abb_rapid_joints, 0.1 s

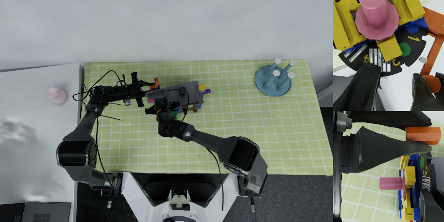R joints 62 111 -86 -48 46 75, 335 71 168, 68 15 -71, 22 -98 0, 5. L joints -2 96 -62 -77 55 -45, 385 107 204, 38 -81 -45, 90 20 40, 17. Camera -4 -1 999, 33 5 -94, 0 -100 -6
T_ROB_R: MoveAbsJ [62.4,110.7,-85.7,-48.0,46.0,75.1], vmax, fine, tool0;
T_ROB_R: g_MoveTo 5.0;
T_ROB_L: MoveAbsJ [-1.5,96.2,-61.9,-77.4,55.4,-44.5], vmax, fine, tool0;
T_ROB_L: g_MoveTo 17.1;

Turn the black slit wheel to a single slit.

T_ROB_R: g_MoveTo 3.3;
T_ROB_L: MoveAbsJ [-1.7,95.9,-60.8,-78.2,54.9,-43.1], vmax, fine, tool0;
T_ROB_L: g_MoveTo 28.1;
